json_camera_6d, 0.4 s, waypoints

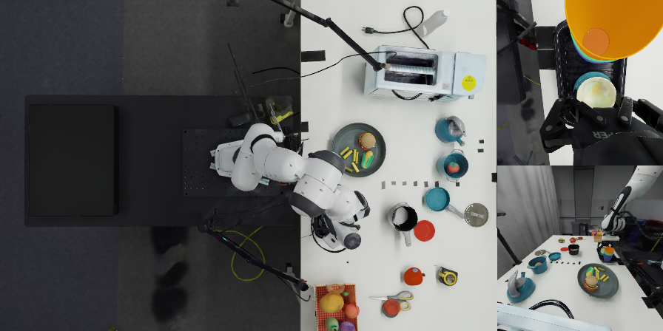R 383 242 1969, -2 -13 99, 100 1 3, 82. Camera 1992, 2 -1 -100
{"arm": {"position": [0.383, 0.242, 1.969], "rotation": [0.011, -0.992, -0.125, 1.000, 0.008, 0.025], "gripper": 0.082}}

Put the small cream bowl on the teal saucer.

{"arm": {"position": [0.382, 0.240, 1.967], "rotation": [0.011, -0.992, -0.125, 1.000, 0.008, 0.025], "gripper": 0.088}}
